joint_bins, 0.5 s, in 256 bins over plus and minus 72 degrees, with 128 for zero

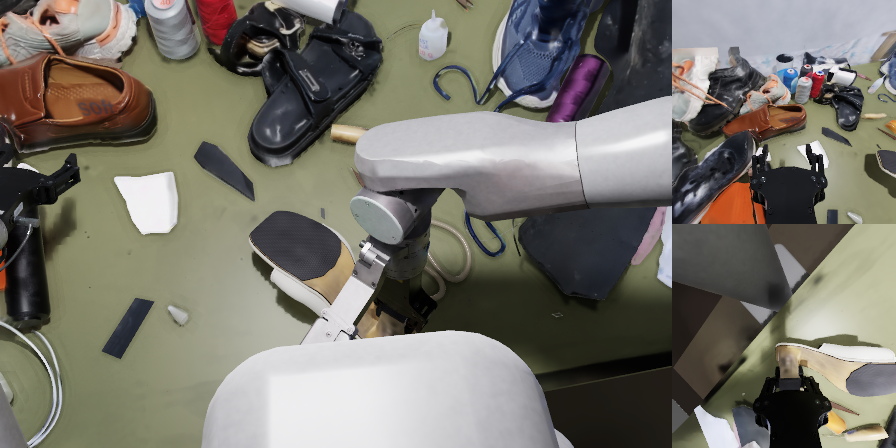R joints 86 24 -113 -105 17 29 66, 242 -64 91, -27 -1 -96, 67 72 -19, 33. L joints 4 15 -23 -116 15 56 -54, 459 328 165, 76 -23 -60, -28 -96 1, 70. Camera 60 31 1064, 30 -4 -95, -12 -99 0

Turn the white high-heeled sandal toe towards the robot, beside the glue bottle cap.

135 128 126 125 135 128 127 0 128 128 128 128 128 128 128 255
